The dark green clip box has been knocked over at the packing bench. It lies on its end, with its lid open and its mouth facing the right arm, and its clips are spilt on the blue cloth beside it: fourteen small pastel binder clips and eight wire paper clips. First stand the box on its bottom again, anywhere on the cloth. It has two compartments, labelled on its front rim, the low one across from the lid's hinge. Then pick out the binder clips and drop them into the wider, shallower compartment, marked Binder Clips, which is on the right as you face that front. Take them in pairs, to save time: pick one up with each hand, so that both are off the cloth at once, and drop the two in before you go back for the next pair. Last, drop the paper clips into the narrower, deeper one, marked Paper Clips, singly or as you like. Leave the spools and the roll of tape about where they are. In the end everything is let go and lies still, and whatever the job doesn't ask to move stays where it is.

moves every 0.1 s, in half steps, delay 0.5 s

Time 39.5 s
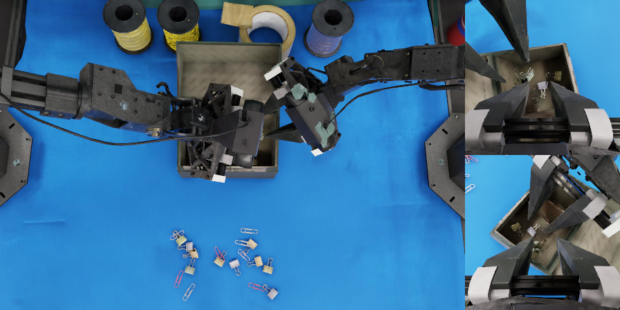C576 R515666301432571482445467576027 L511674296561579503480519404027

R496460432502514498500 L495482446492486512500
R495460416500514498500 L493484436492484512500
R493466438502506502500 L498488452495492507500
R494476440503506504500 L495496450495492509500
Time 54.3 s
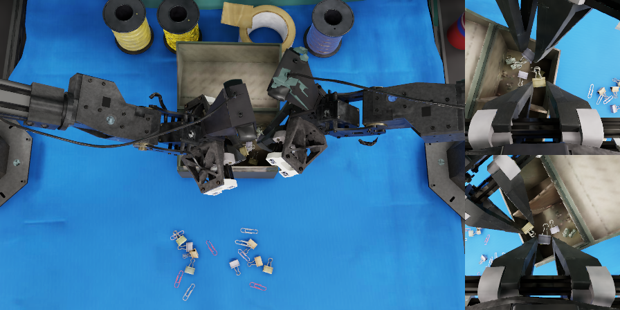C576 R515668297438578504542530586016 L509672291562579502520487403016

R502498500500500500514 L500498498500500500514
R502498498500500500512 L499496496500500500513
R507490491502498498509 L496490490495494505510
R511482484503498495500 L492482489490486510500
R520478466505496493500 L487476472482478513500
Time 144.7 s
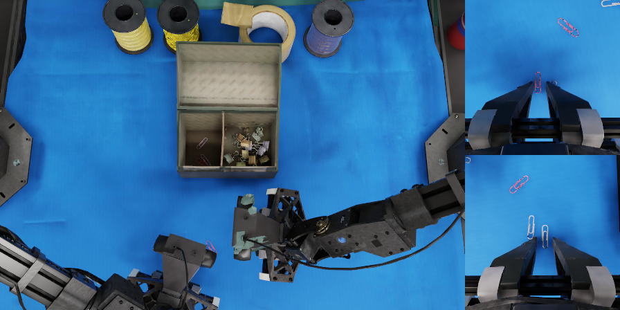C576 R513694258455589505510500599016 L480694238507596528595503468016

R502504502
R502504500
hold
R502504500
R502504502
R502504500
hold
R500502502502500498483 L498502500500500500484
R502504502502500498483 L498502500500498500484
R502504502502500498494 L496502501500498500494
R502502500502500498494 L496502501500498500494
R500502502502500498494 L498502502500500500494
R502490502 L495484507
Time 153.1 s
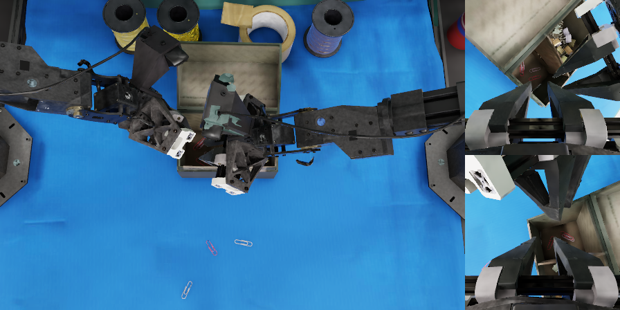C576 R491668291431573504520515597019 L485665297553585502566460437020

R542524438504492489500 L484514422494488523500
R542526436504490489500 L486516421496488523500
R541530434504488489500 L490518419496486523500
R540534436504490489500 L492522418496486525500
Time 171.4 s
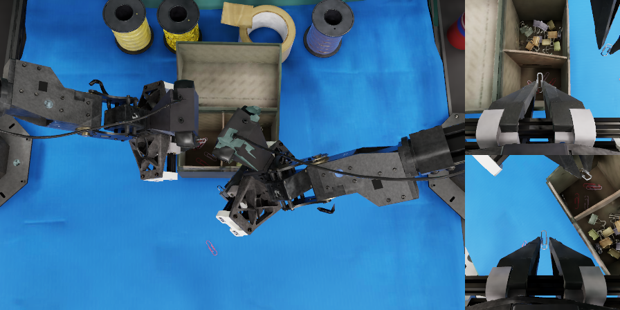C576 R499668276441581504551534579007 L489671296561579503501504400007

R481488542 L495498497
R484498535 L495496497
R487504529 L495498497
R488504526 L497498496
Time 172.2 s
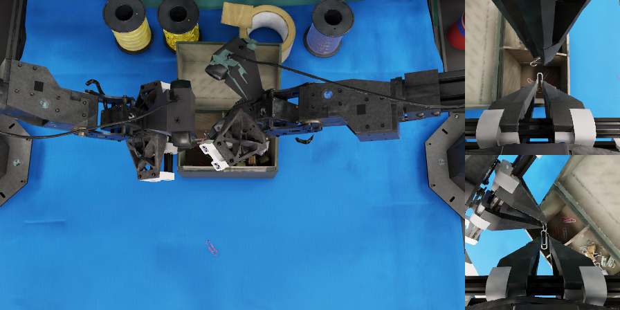C576 R494664296438579503558543569007 L488671295561579503501504400007

R492502512 L500500500
R492504514
R494504511 L500500502
R493502509
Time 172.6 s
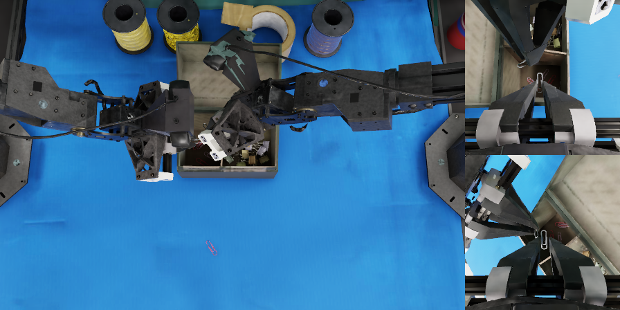C576 R494665299439579503558543569007 L488671295561579503501504400007

R494500503
R494498503
R494498501
R496498501
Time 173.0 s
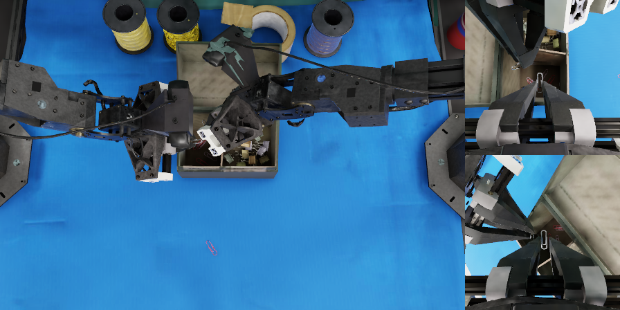C576 R493666301438579503558543569007 L488671295561579503501503400007

R496496503
R496498501
R496496501
hold
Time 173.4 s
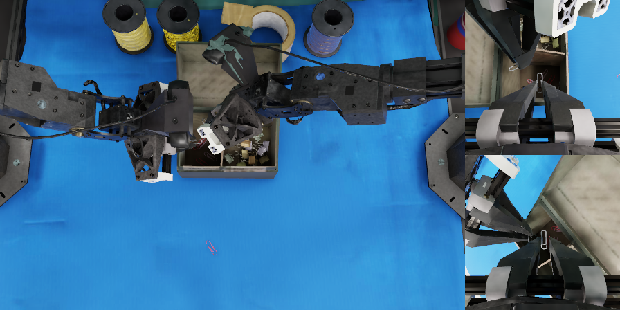C576 R493667302438579503558543569007 L488671295561579503500503400007

hold
hold
hold
hold
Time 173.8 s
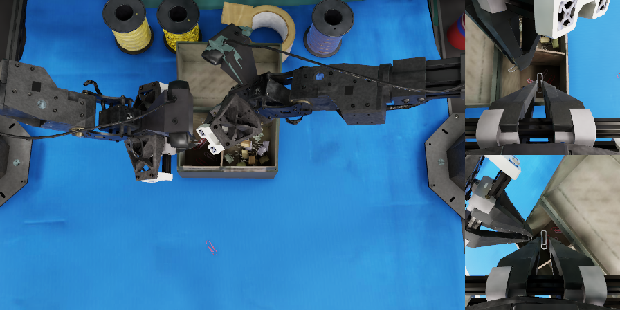C576 R493667302438578503557543569007 L488671295561579503500503400007

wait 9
R504500499500500500518 L500500498500502500514
R504496497500500500518 L502496498500500500510
R515488495502498500514 L500490488503506506508
R525478494502498498500 L502480479506510513500
R550470483503496495500 L511476456511518518500
R572470479503494495500 L517474436514522520500
R565478477503494495500 L516484440511520516500
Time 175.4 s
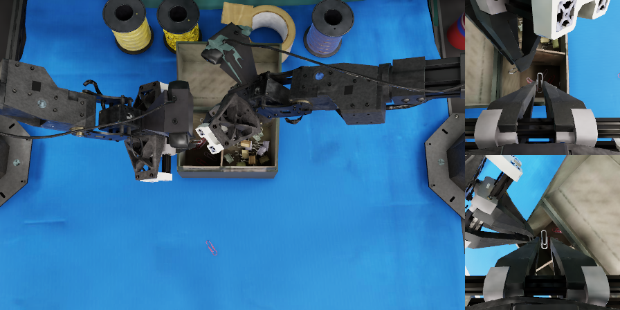C576 R492666302438578503557543570016 L488671295561579503500504400012

R568482470501494496500 L518492440509518515500
R577488466503492493500 L520498438509516515500
R588488467503494493500 L520500428509518517500
R560492473501496496500 L514496443506514511500
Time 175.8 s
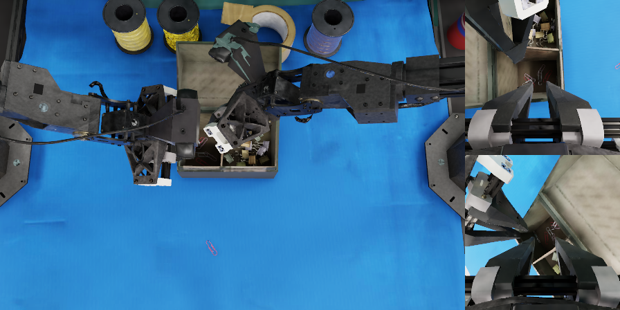C576 R497664302439579503557541571024 L487669292554584503493508401016

R560496471501494496500 L515502445504512511500
R572500471501494494500 L518506438504514513500
R586496467501494494500 L520510426507518517500
R562500473501496496500 L514504439504516511500
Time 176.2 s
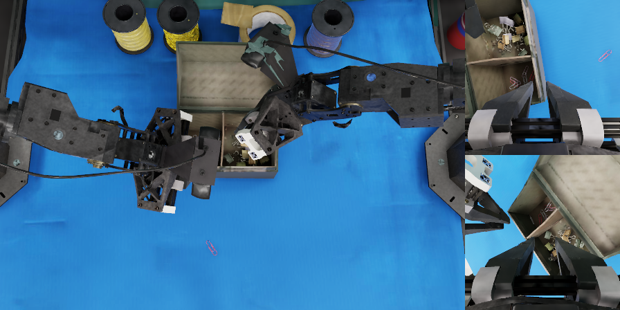C576 R510660298441581503556538574024 L489670280543590503480513403016

R562504473501494494500 L512510443504518511500
R572506471503494491500 L516518438505520515500
R572504469503494491500 L517518436505520515500
R568506470505492491500 L513524433503524520500
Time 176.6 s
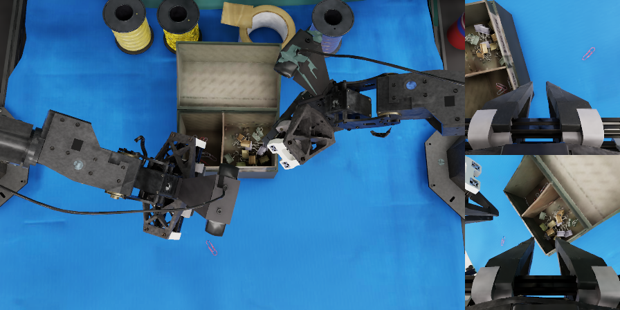C576 R519658295442581503555537575024 L491671272536593503472513405016

R564508473505492491500 L512526441504526522500
R550510481503494491500 L511516456503518516500
R540512483503492491500 L510516464501520518500
R536512486502492489500 L509518468499524520500
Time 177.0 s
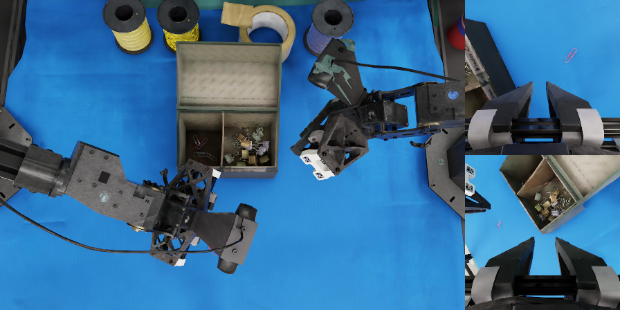C576 R530657291443582502554535577024 L493675263526596503461513409016

R530514487502494489500 L508510474498518514500
R528514487503494491500 L507508481500522512500
R526514487503492491500 L507506483500528510500
R521512490503492493500 L505502485499522508500
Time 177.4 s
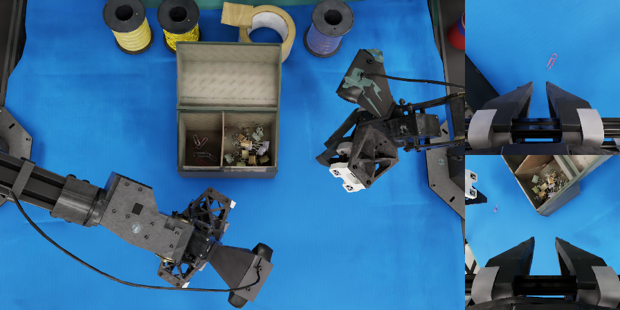C576 R539656288445584502552533579024 L494681255514599503448510415016

R521514490503492493500 L506498487499524504500
R522514488505492493500 L506500487496530503500
R520514488503494493500 L506498489498524502500
R519514491503494493500 L506498489498520500500
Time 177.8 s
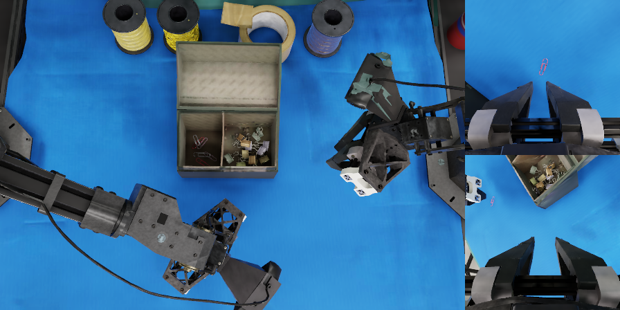C576 R542656287447585501550530581024 L494685252503600502435504424016

R517514493503494493500 L507500491498518498500
R515514493503494493500 L507502491497518496500
R513514494503496495500 L507498491497512496500
R511516494503496495500 L503494491
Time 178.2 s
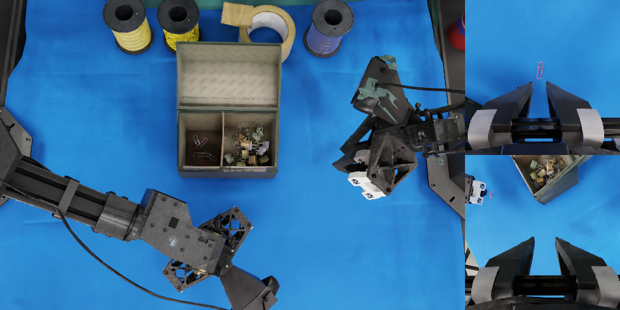C576 R544655286448585500548529583024 L494688251498600502424500435016

R509516494501496494500 L501494494
R510516496 L501494494
R508514497 L501492494
R506512499 L501492494
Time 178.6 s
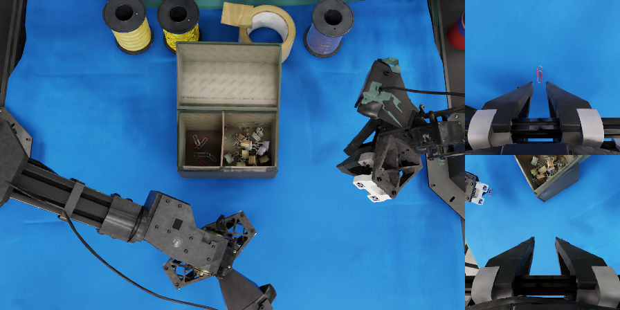C576 R546655285448586500546527584024 L494690251498600502417500444016

R504508499 L501492494
R504506499 L501492494
R502504498 L501492496
L502492498
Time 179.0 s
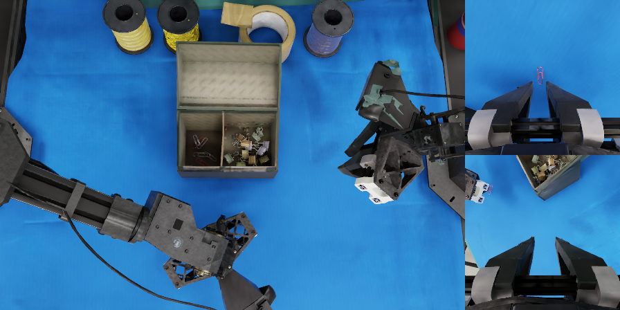C576 R546656285449586500545527585024 L495690251498600502417500445016

L504492497
L504492497
L504492499
L502494500
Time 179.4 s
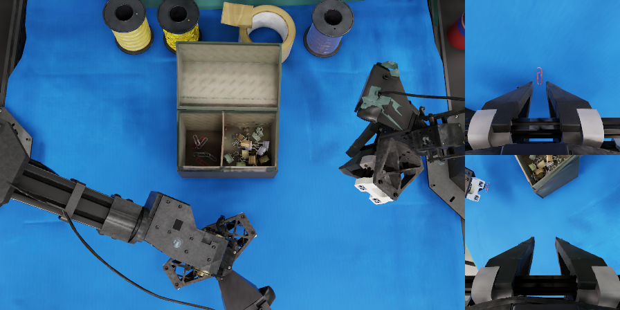C576 R547657285450587500546526585024 L494690250498600502416499445016

L500496498
hold
hold
hold
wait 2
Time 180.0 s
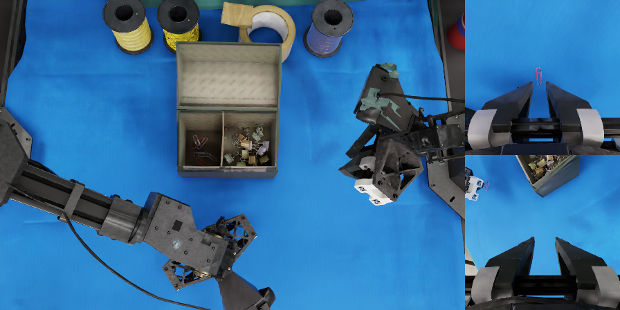C576 R547657284451587500545526585024 L494689250498600501416499445016

hold
L497508505502500502500
L497514507505500503500
L495522507505500505500
L495530505503500506500
L497532505503498506500
L497532505
L498532502
L498526502
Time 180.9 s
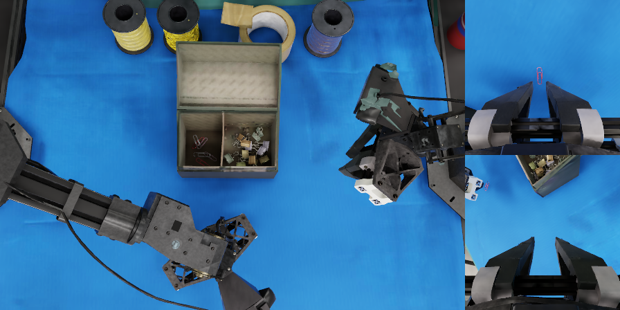C576 R547657284451587500545526585024 L495689250499600502416500446016

L497528505
L496528503
L496526503
L494522503
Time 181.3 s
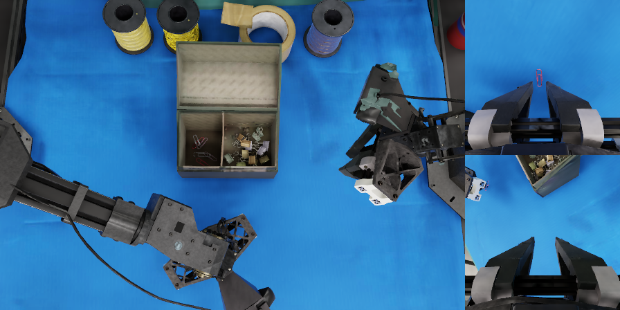C576 R547657284451587500545526585024 L495691250498600502416500446016

L497518505
L494518503
L497512505
L498508502
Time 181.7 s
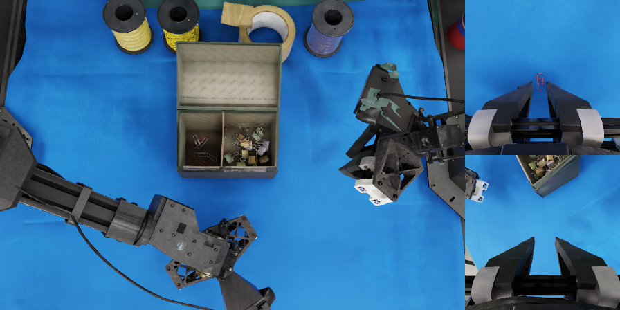C576 R547657284451587500545526585024 L495693250498600502416500446016

L498504500
hold
L498504500
hold
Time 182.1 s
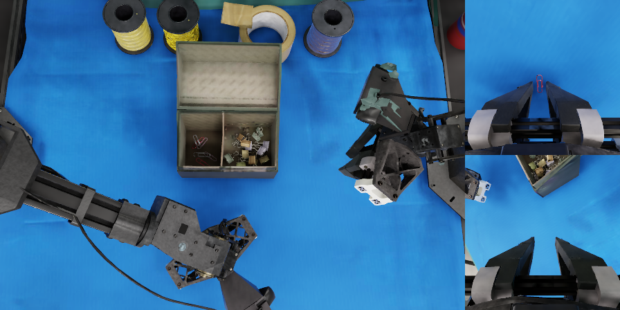C576 R547657284451587500545526585024 L495695250497600503416499445016

hold
hold
L498504500
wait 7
L500502502500500502484
L500502502500500502484
L498502500500500502494
L498504500500500502494
L498504500500500500494
L496484503
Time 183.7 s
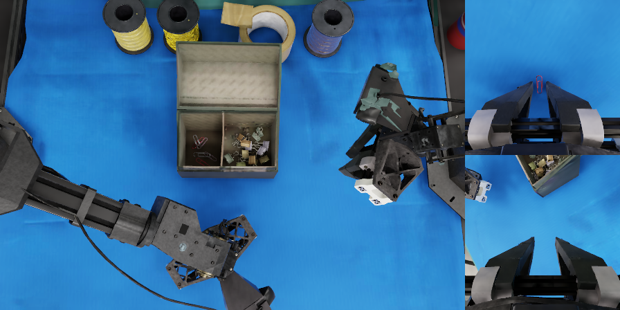C576 R547657284451587500545526585024 L495695251497600503416499445011

L495466505
L487438520500496500494
L483410533498494498494
L478396561497492496494
L476396585497492496494
L479414591497492496494
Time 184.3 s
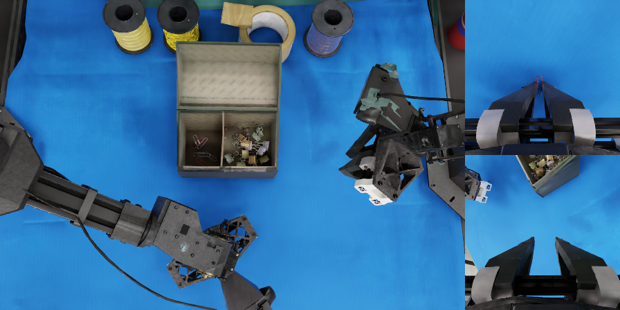C576 R547657284451587500545526585024 L494695251496600504416499445006

L483434586497494496494
L483448580498496498494
L489462553
L494472558498496498494
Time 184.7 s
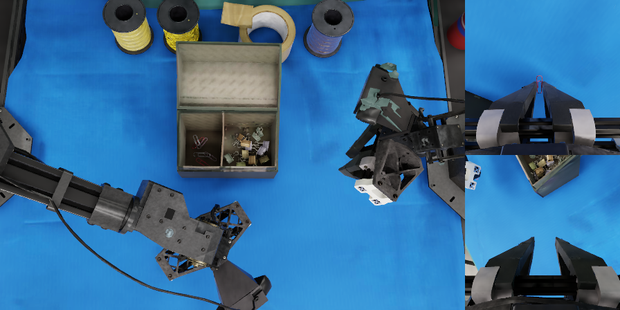C576 R547657284451587500545526585024 L491683257496600504418498443006

L496478568500496498494
L496478570499494496494
L498486569497494496494
L500492559497494496494
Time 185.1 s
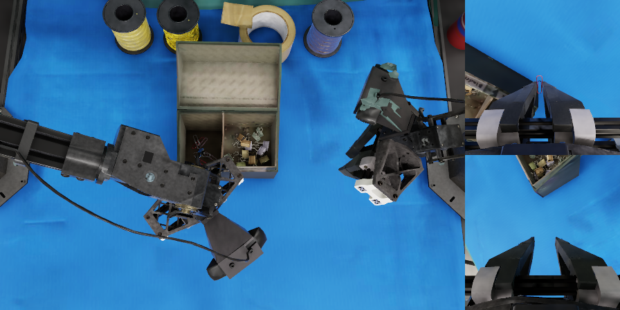C576 R547657284451587500545526585024 L489673271496600503420499440006

L501494542
L502496534500496498494
L501500528500496498494
L500502524
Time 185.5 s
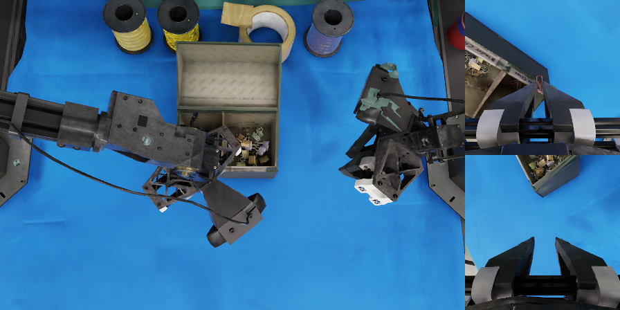C576 R547657284451587500545526585024 L488671281497600502422499438006

L500506524498496498494
L499508518498494498494
L496506515
L496508515
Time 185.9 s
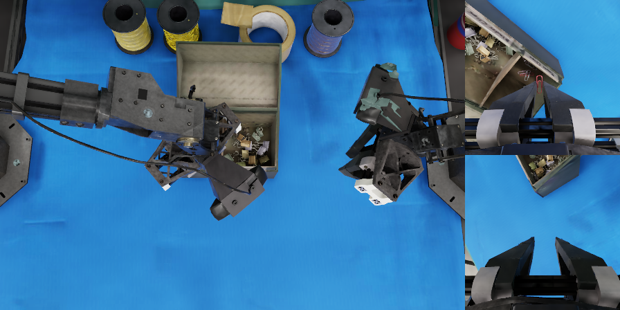C576 R547657284451587500545526585024 L489671288497600502424499435006

L496510515498494500494
L496510513498494502494
L496510513498494502494
L496510511500494502494
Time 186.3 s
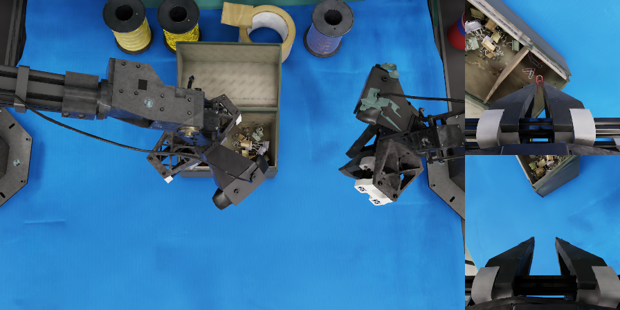C576 R547657284451587500545526585024 L489672292499600501425500433006

L497504509
L497504507
L497502505
L495502505
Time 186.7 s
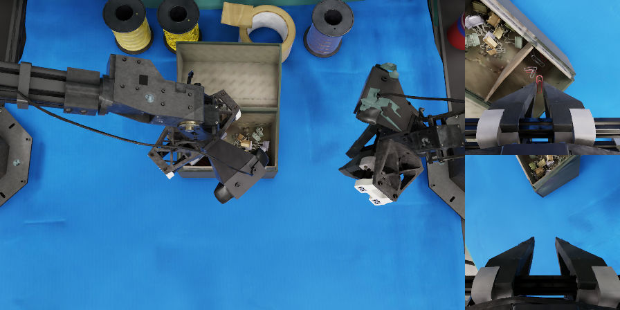C576 R547657284451587500545526585024 L489674293499600501427500432006

L497502505
L499500504
hold
hold
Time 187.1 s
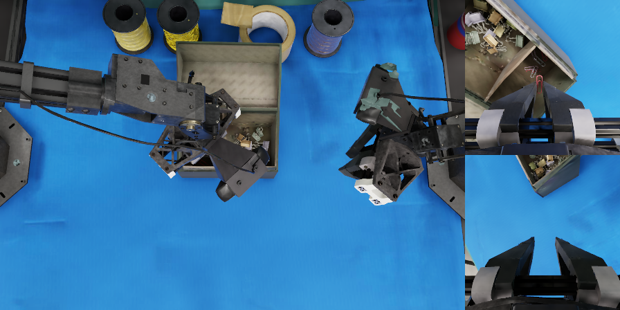C576 R547657284451587500545526585024 L489674294499600501428500431006

hold
hold
hold
L496498499498500500521
L496496499498500500521
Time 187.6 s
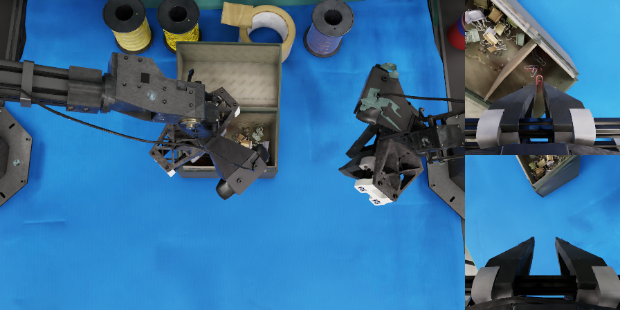C576 R547657284451587500545526585024 L489674294498600501428500430006

R500498500 L494482499499498494516
L494468499500496488500
R500496502 L477452494500494478500
R500494500 L459444489499492474500
R498492500 L444444483499492472500
R496492501 L435452479499494474500
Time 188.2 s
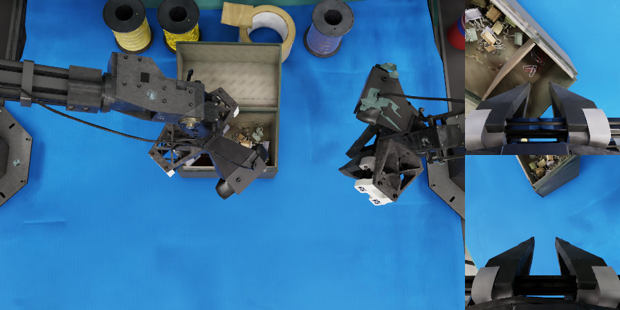C576 R547657284451587500545526585024 L488675294498600501429499430025

R496492501 L443464475499496480500
R496492501 L441470476499496480500
R496494501 L437476474498494478500
R494492501 L454482480499496482500
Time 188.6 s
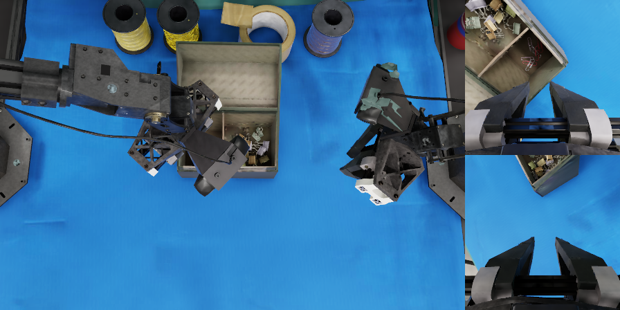C576 R547657284451587500546526585024 L483668294509600501433506426026

R496496501 L460488481499498482500
R496498503 L462492482499496480500
L473494484499498484500
L477496486499496482500
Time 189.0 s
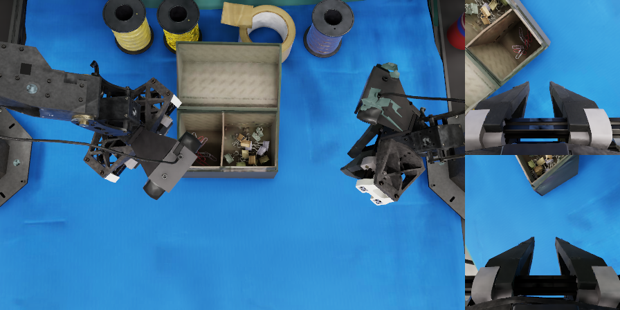C576 R548657284451587500546525585024 L471661291522598501438514423026

R498502500 L478498488499494480500
L486498488499498484500
L488500488498498486500
R500504500 L488502490496496489500
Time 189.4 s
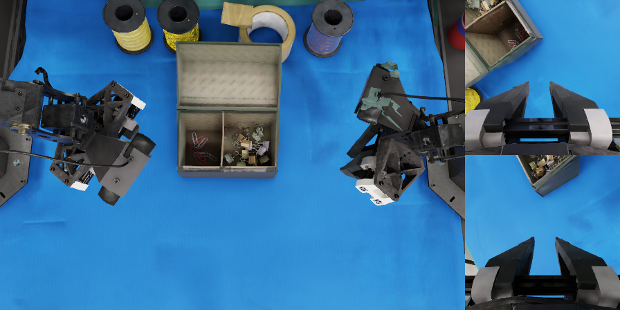C576 R547657284451587500545526585024 L463658288534594500443521421026

R502504500 L492502491498496490500
R502506502 L492502491497496494500
R500506500 L492504489497494494500
R502504500 L494504491
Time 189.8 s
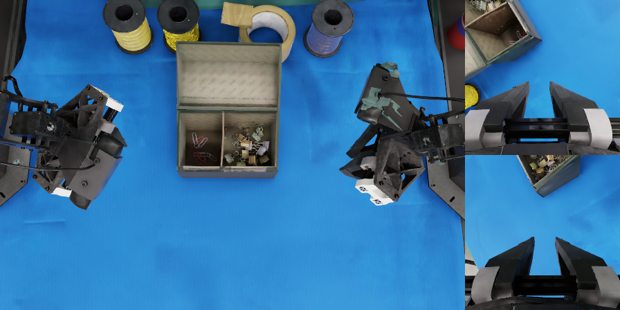C576 R547656284451587500545526585024 L460658287543590501448525419026

R502506502 L496502489498498498500
R502506502 L494502489498498500500
R502506502 L494504491
R504506501 L499504494
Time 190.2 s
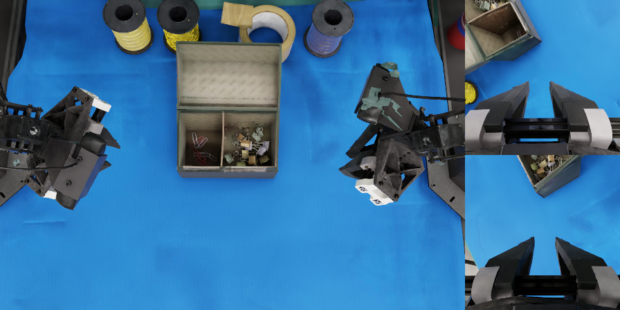C576 R547656284450587500545526585024 L457657286548588501453526416026

R502504502 L501506496
R502504502 L501506496
R502504502 L501506496
L503506495
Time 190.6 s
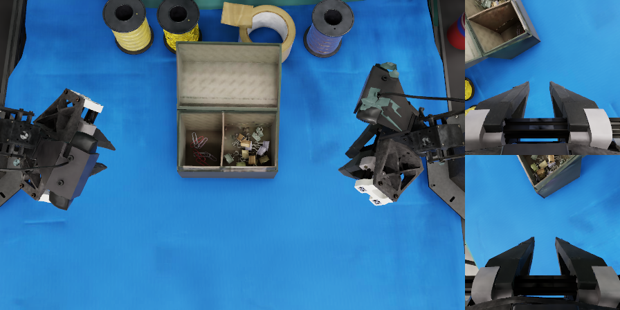C576 R546656284450587500545526585024 L456657285549587500456525414026

L504504497
L502504498
hold
hold
hold
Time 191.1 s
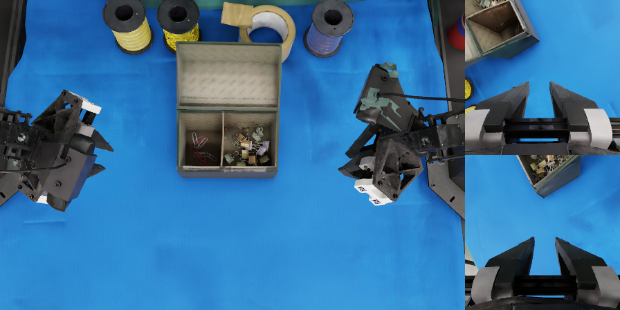C576 R547657284450587500545526585024 L455657284549587500456525414026

hold
hold
hold
hold
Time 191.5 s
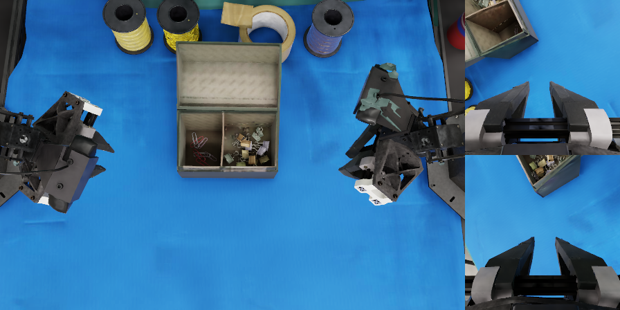C576 R547657284451587500545526585024 L456658284549587500456525414026

hold
hold
hold
hold
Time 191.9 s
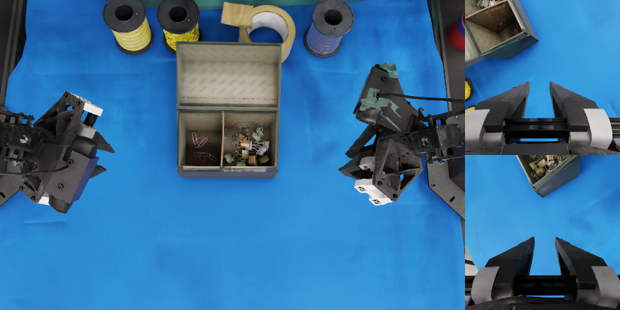C576 R547657284451587500545526585024 L456658284549587500455525414026

hold
hold
hold
hold
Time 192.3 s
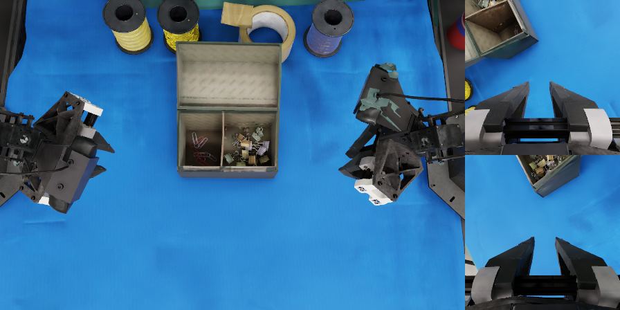C576 R547657284451587500545526585024 L456658284549587500455525414026

hold
hold
hold
hold
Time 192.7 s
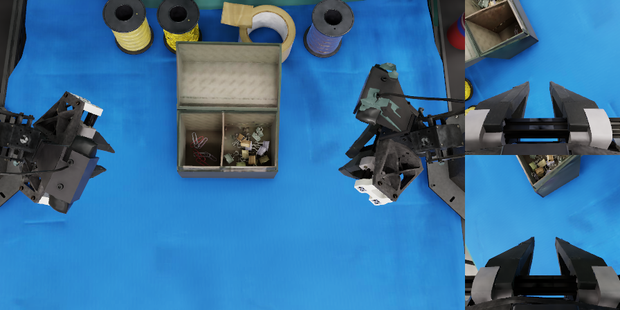C576 R547657284451587500545526585024 L456658284549587500455525414026

done
